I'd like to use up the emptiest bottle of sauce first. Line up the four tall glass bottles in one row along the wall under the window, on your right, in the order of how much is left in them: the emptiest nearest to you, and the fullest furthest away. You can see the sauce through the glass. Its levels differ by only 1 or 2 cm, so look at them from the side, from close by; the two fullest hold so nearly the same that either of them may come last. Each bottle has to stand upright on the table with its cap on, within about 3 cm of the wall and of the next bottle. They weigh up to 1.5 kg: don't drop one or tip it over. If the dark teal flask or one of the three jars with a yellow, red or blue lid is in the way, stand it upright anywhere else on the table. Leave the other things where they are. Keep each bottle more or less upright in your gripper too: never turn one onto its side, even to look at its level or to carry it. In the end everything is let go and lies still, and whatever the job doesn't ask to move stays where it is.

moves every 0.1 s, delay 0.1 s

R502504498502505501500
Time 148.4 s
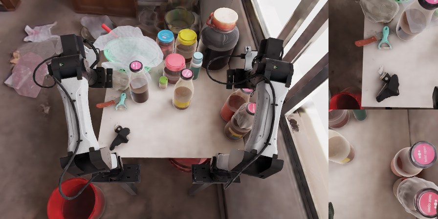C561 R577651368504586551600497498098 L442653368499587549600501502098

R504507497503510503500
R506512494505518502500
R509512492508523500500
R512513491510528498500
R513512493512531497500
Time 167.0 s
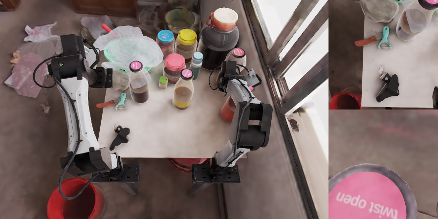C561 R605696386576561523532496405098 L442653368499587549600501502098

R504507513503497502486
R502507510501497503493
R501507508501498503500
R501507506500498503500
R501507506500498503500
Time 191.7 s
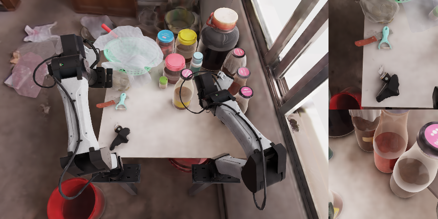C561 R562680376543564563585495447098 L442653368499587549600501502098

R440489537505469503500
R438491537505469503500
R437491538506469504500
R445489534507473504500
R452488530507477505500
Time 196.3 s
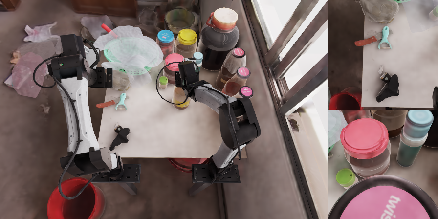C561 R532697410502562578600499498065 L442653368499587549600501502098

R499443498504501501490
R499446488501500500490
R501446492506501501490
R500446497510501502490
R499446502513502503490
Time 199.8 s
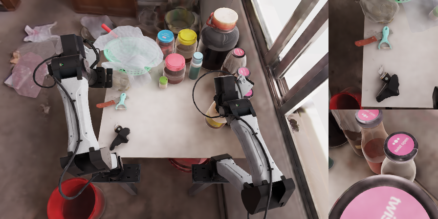C561 R581671361550564558571508430065 L442653368499587549600501502098

R552520464489526497490
R541522472488522498490
R535524478488520498490
R529528484489518499490
R527532487489517499490
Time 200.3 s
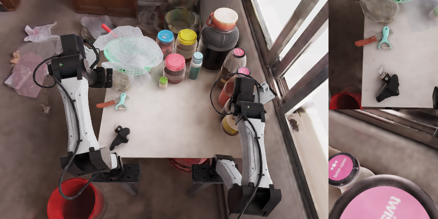C561 R597672354564565541550506414065 L442653368499587549600501502098

R522538489490515499490
R518541489491513499490
R513543489492510499490
R510542489492508499490
R508541489493507499490
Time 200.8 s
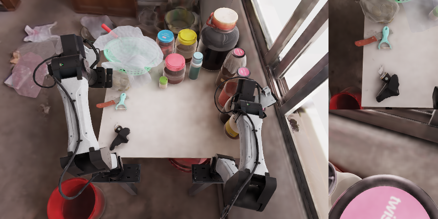C561 R602683355567566534542504409065 L442653368499587549600501502098

R507541489493507499490
R506539489493506499490
R506537489493506499490
R505533488492506499490
R504530487492506500490
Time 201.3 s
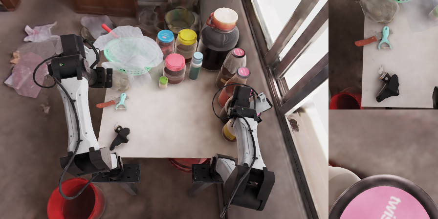C561 R602693355567566533541504409065 L442653368499587549600501502098

R503526486491505500490
R502524484491505501490
R502522483491505501490
R502520484491505501490
R502520483491505501490
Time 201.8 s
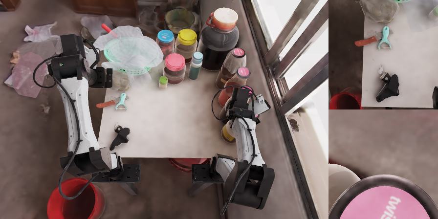C561 R602695355567567533541504409065 L442653368499587549600501502098

R502519484491505501490
R502519484491505501490
R502519484491505501490
R502517484491504500490
R501513485491503500490
R500513485491502500490
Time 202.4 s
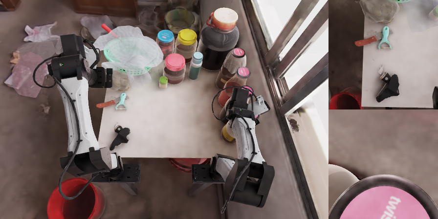C561 R603697355568567531538504408065 L442653368499587549600501502098

R499513486491501501490
R498512487491500502490
R497512488491499502490
R496512489492499502490
R496512490492499503490
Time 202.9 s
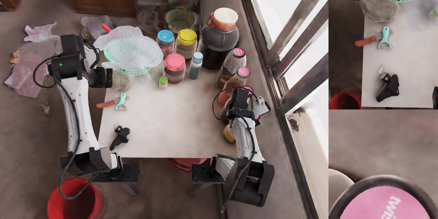C561 R604697354570566528536502407065 L442653368499587549600501502098

R496511491493499503490
R495511492493498503490
R495510493494498503490
R495510493494498503490
R496509495495498503490
R496509495495498503490
R496509495495498503490
R496509495495498503535
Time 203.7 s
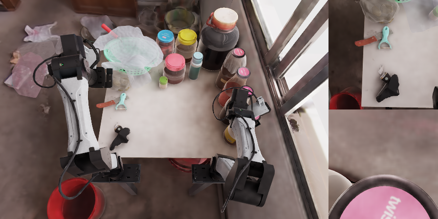C561 R604697353571565527535501406065 L442653368499587549600501502098

R496509495496498503535
R496508496496499503529
R498499506503499501500
R499495509505499501500
R499495509505499501500
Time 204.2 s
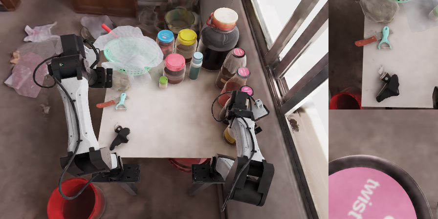C561 R603701349569569522536493407098 L442653368499587549600501502098

R500495509505500500500
R493483506506500498500
R487471505508500497500
R474458499508496497500
R466450491507493497500
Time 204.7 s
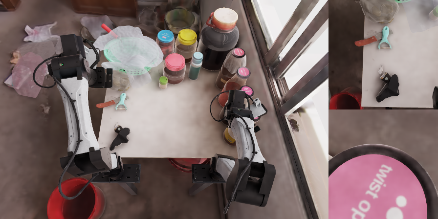C561 R598696351567569527541497409098 L442653368499587549600501502098

R464453483504488497500
R466459478501485497500
R473469477498484497500
R477473480498484497500
R485479484499487497500
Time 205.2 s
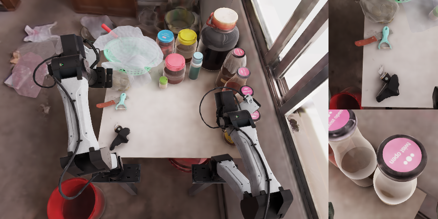C561 R582681346556568547563501423098 L442653368499587549600501502098

R490482488500490497500
R496486491500494497500
R497488495501495497500
R500489497502498497500
R501491499503499498500
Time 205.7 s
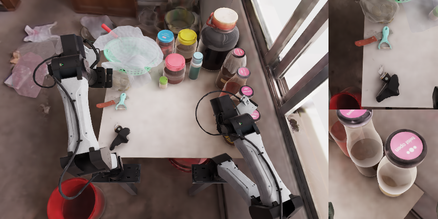C561 R579678343551569551572498431098 L442653368499587549600501502098

R503490500504501498500
R503490501505501498500
R503490501505501498500
R503490502505501498500
R503491502504501499500
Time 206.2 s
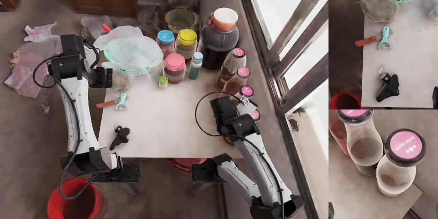C561 R579677342552568552572498431098 L442653368499587549600501502098

R502494502503501499500
R501497501
hold
hold
hold
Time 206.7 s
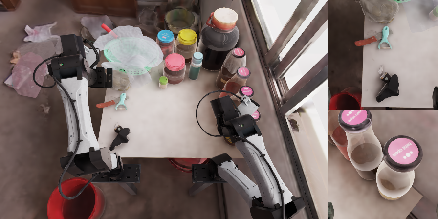C561 R580676342553566553571498430098 L442653368499587549600501502098

hold
hold
hold
hold
hold
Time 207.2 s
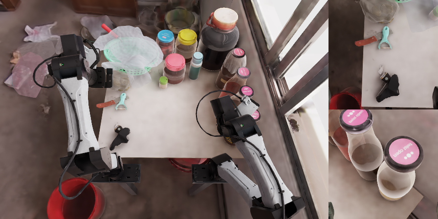C561 R579676343553566553571499430098 L442653368499587549600501502098

hold
hold
hold
hold
hold
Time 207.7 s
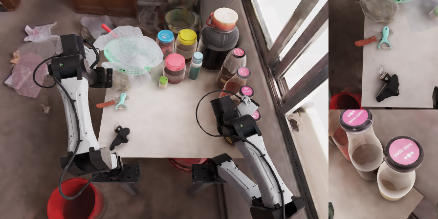C561 R579676343553566553571499430098 L442653368499587549600501502098

hold
hold
hold
hold
hold
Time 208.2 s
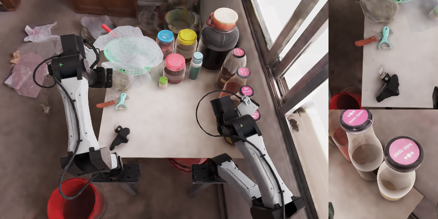C561 R579676343553566553571499430098 L442653368499587549600501502098

done
